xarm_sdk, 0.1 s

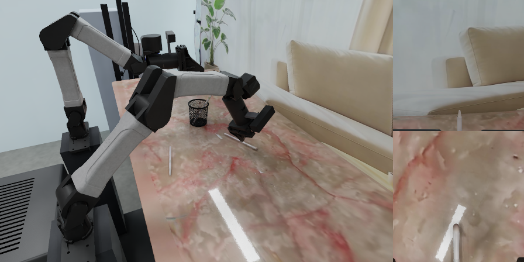R 565 -80 51, 47 -16 -87, -85 -37 -39, 32. L 495 152 234, 98 -19 2, -19 -98 5, 4. Camera 142 -631 530, 32 76 -56, 92 -39 0
right.set_servo_cartesian([565.1, -80.2, 51.0, -156.0, -17.9, -74.2])
right.set_gripper_position(366)
left.set_servo_cartesian([495.1, 152.2, 234.1, 64.0, -87.1, 104.8])
left.set_gripper_position(41)

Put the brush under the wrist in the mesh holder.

right.set_servo_cartesian([575.9, -82.5, 41.6, -155.9, -17.9, -74.4])
right.set_gripper_position(360)
left.set_servo_cartesian([494.2, 153.5, 211.5, 84.5, -87.6, 85.4])
left.set_gripper_position(0)
